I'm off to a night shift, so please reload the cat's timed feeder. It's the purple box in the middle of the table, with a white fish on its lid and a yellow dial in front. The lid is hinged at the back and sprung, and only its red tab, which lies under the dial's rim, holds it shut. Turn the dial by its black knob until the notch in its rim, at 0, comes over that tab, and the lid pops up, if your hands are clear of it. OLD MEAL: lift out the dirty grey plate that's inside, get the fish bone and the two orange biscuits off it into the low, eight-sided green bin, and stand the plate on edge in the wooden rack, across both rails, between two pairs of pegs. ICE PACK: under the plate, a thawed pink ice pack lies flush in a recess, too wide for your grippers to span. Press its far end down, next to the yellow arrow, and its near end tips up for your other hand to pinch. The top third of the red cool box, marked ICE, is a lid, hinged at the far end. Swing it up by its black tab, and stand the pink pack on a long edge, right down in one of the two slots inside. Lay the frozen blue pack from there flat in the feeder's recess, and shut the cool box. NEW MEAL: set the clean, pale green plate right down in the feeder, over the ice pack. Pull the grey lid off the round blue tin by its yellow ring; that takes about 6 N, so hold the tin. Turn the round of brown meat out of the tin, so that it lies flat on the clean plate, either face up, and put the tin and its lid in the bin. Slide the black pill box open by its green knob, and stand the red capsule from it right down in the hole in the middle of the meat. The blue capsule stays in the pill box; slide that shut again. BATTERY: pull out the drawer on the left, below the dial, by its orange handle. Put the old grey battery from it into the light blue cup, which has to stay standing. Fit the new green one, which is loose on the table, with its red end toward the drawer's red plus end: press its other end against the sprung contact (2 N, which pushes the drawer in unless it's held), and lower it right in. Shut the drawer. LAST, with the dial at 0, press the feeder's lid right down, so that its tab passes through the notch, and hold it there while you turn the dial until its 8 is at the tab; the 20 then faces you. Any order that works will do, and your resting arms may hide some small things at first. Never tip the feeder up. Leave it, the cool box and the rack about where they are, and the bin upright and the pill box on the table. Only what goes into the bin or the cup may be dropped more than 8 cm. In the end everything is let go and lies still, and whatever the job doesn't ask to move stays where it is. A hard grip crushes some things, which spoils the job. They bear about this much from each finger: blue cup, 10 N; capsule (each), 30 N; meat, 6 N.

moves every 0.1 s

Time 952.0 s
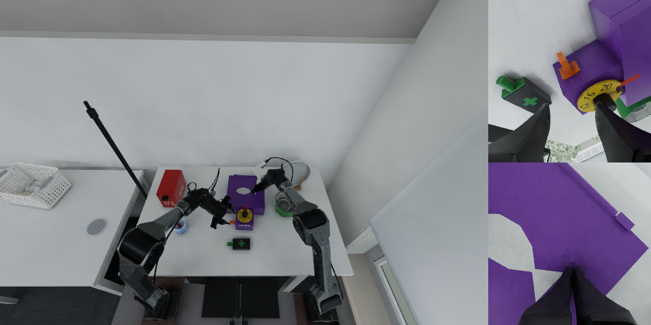C549 R522714397474590535576496565000 L489709348551586502542473586043

R502520489492499498500 L509492502521542502500
R502520489493499498500 L509491502522542502500
R501520489493499498500 L509491502523541501500
R501520489492499498500 L508491502523541501500
R501520489492499498500 L508491503523541501500
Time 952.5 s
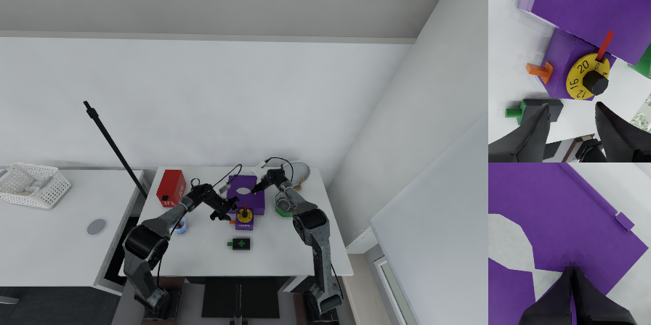C549 R522714397474590535576496565000 L493706350550586499579454540043

R502520489493499498500 L509490503523541501500
R502520489492499498500 L509490504524541500500
R501520489492499498500 L509490503524541500500
R501520489493499498500 L509489504525541500500
R502520489493499498500 L509488504525541499500
